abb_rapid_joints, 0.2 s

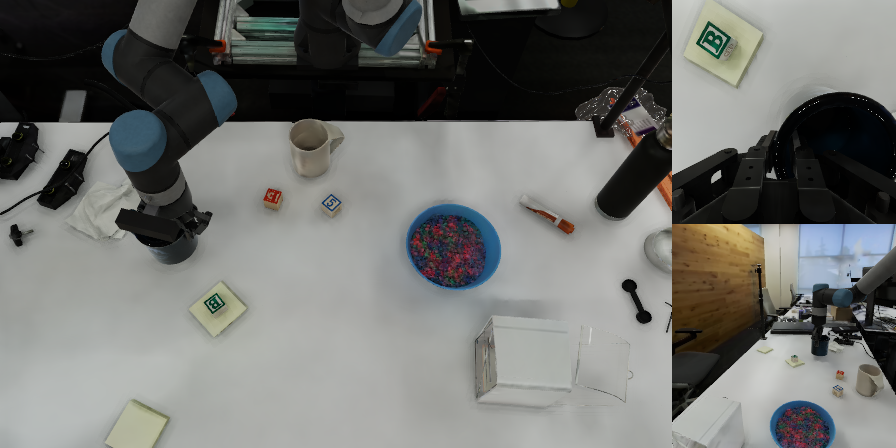R joints -221 -69 113 -134 -90 -27, 491 -255 109, 0 0 -100, -26 -97 0, 13. Camera 964 19 1060, -45 0 -89, 0 100 0
MoveAbsJ [-221.4,-68.8,112.5,-133.6,-90.1,-26.6], vmax, fine, tool0;
g_MoveTo 13.1;

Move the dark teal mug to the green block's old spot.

MoveAbsJ [-221.4,-68.2,112.8,-134.4,-90.1,-26.5], vmax, fine, tool0;
g_MoveTo 0.1;
